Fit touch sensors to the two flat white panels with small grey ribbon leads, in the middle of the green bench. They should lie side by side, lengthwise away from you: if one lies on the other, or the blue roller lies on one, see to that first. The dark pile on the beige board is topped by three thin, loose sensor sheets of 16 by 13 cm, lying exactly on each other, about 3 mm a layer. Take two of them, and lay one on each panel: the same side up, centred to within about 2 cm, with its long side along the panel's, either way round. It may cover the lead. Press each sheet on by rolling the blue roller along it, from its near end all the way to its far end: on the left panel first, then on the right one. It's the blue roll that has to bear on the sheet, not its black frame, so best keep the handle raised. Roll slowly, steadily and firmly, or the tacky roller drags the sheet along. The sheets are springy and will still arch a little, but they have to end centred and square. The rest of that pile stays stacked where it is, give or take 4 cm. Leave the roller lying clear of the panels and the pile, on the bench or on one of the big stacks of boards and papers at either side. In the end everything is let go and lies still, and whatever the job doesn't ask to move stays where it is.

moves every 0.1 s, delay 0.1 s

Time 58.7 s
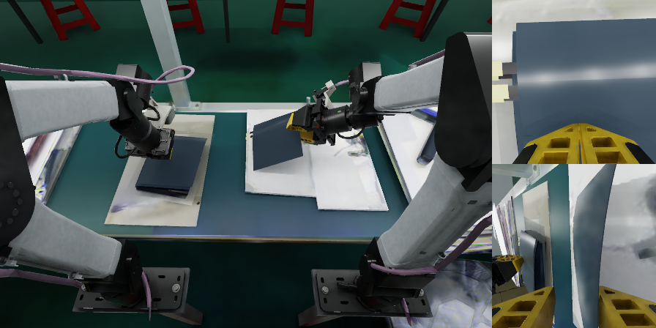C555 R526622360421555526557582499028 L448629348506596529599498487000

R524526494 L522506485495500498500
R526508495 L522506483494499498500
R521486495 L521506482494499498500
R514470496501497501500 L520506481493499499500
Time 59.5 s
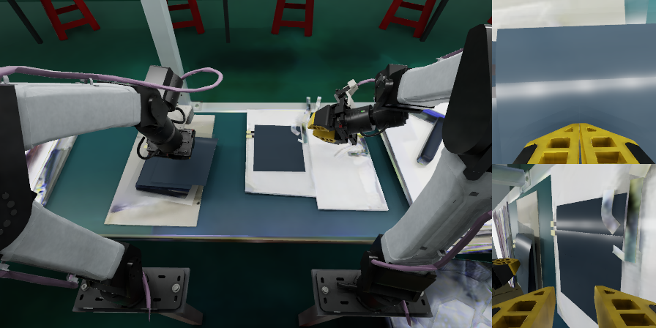C555 R538621361422556529559581500028 L458629348506595532599498487000

R453502478496501504506 L510499481492501499500
R456500484498503503506 L506491482492501499500
R460500489499504502500 L503484483492500499500
R461499492500505502500 L501477485492500499500
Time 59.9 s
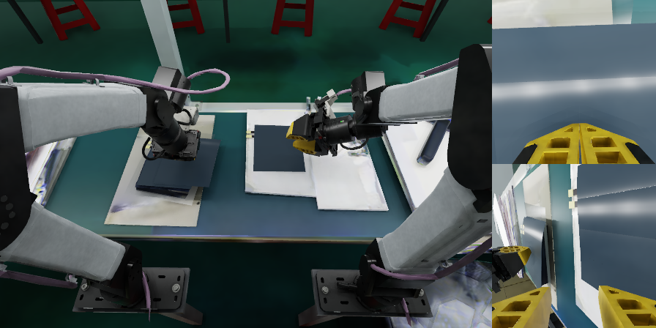C555 R522620351419554523555583498033 L461629346506595530599498487000

R461500493500506501500 L501469490495500499500
R462500493500506501500 L501463497498501499500
R461499493500507501507 L498455504497501500500
R461498494501507502507 L495450507495501501500
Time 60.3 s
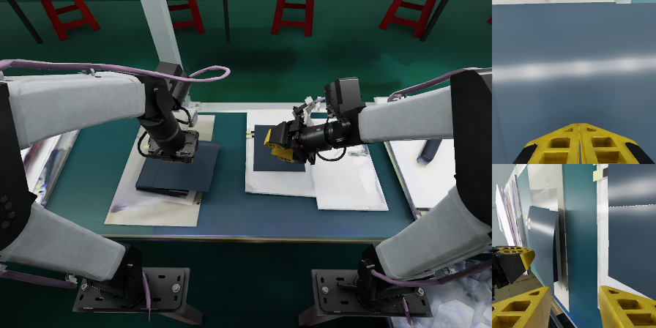C555 R511620346418553522554584497034 L461626342504598520599499487000

R462499494501508502500 L493450507493501503500
R462500496501508502500 L493466501493501502500
R462500497502508502500 L493481494494501502500
R464500498502508502500 L494488492497501501500
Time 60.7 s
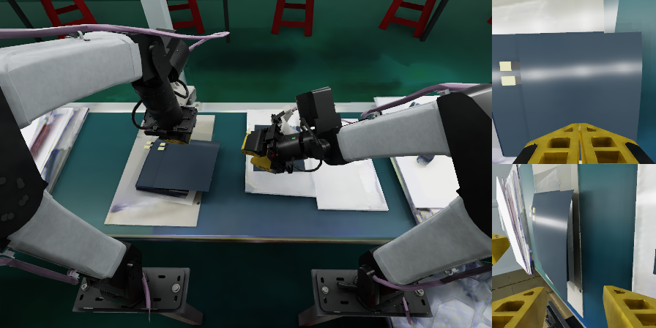C555 R496620340417552522553585496040 L461614346503599516599499487000

R476502502502508502500 L496488496
R484511506501508501500 L497487501
R489519507500508500500 L498487503
R488522505500506499500 L498487504503500499500
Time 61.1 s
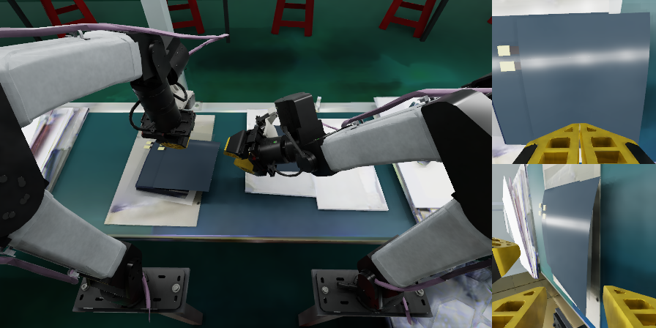C555 R487620339417550525551586496040 L460615343501599511599500487000

R488519503501504499500 L499488505503500499500
R490513505502504500500 L500491503
R494509505503504500500 L501494501
R494508504502504500500 L501497500
